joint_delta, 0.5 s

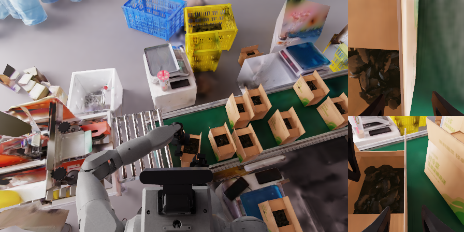R joints 26 -14 22 115 -18 -16 -35, 427 -137 155, 90 -11 -43, -14 -99 -3, 35. L joints 47 26 -76 -89 -45 -36 69, 507 -44 141, 0 -18 -98, 13 98 -18, 51. Camera 23 3 1418, 47 0 -88, -1 -100 -1

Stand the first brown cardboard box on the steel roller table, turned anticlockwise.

R500500500499500500501465 L500501500500498498495449
